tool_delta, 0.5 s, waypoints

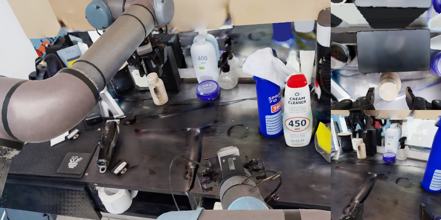R -23 760 623, -9 50 86, 99 0 10, 87. L -214 727 999, 2 99 -11, 96 -5 -29, 54. Camera 844, -15 66 74, 97 23 0

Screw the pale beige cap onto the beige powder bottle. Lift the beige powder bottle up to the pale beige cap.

R501500500500500501499 L486505458500501499500
